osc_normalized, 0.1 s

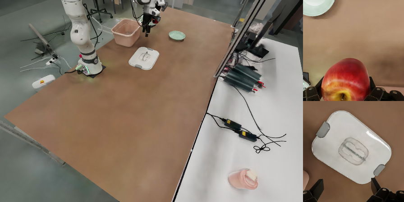R 272 -108 224, -5 -16 -99, 73 -68 7, 88. L 197 233 206, -11 6 -99, 12 -99 -8, 76. Camera 856 -1156 868, -24 55 -80, 88 47 6

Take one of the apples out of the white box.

[-0.114, 0.040, -0.006, -0.008, -0.001, -0.048, -1.00, 0.050, 0.052, -0.150, 0.001, -0.002, 0.011, 0.19]
